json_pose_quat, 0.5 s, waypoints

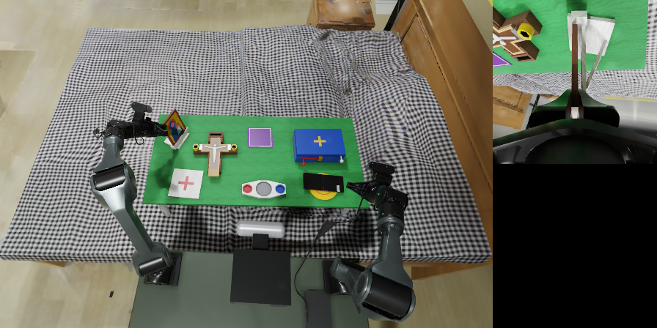R 266 -381 459, 50 -14 -85, 27 96 0, 0. L 508 369 414, 60 -42 -68, 39 90 -21, 8. Camera -138 21 1347, 47 1 -88, 5 -100 2
{"right": {"position": [0.266, -0.381, 0.459], "rotation": [0.267, 0.133, 0.954, -0.036], "gripper": 0.000}, "left": {"position": [0.508, 0.369, 0.414], "rotation": [0.358, 0.145, 0.906, -0.174], "gripper": 0.008}}

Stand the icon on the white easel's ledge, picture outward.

{"left": {"position": [0.508, 0.367, 0.406], "rotation": [0.357, 0.146, 0.906, -0.175], "gripper": 0.000}}
